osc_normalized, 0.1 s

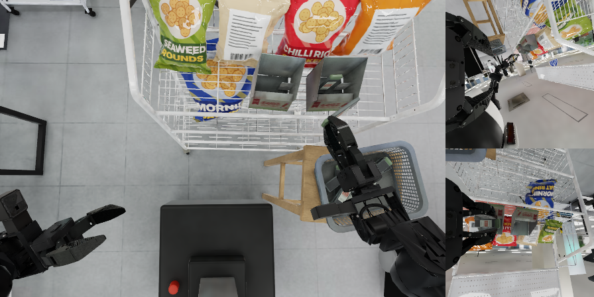R 422 -275 103, 92 25 -29, 28 7 96, 28. L 218 190 186, 29 -94 16, -38 4 92, 94. Camera 300 6 697, 11 -3 -99, -2 -100 3

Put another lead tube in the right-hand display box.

[0.048, -0.011, 0.069, 0.207, 0.031, -0.126, 0.63, 0.000, 0.000, 0.000, 0.000, 0.000, 0.000, -1.00]
